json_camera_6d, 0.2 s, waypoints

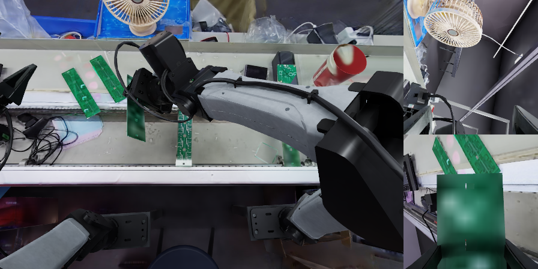R -165 -95 505, -76 -2 65, 61 31 73, 47. L -332 -139 354, 55 -75 36, -18 -53 -83, 64. Camera 684, 3 -30 -95
{"right": {"position": [-0.165, -0.095, 0.505], "rotation": [0.213, -0.951, 0.225, 0.612, 0.309, 0.728], "gripper": 0.047}, "left": {"position": [-0.332, -0.139, 0.354], "rotation": [-0.815, -0.389, 0.430, -0.184, -0.530, -0.828], "gripper": 0.064}}

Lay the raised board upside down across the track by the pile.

{"right": {"position": [-0.186, -0.073, 0.530], "rotation": [0.210, -0.976, 0.061, 0.820, 0.209, 0.533], "gripper": 0.036}, "left": {"position": [-0.367, -0.152, 0.345], "rotation": [-0.850, -0.339, 0.404, -0.199, -0.503, -0.841], "gripper": 0.065}}
